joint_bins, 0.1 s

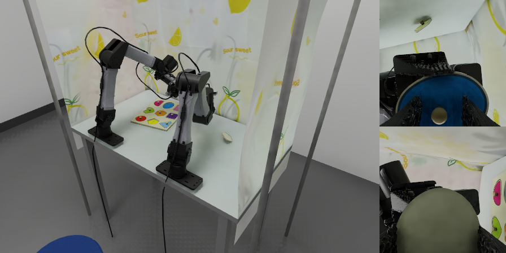R joints 13 112 38 80 -52 90, 378 -2 170, 41 91 4, 10 0 -99, 59. L joints -9 106 73 -26 62 -109, 377 15 169, 8 -91 -41, 97 -2 23, 36. Camera -633 -763 787, 67 51 -54, 60 -80 0

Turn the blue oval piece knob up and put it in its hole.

128 128 128 128 128 128 51 128 128 128 128 128 128 93
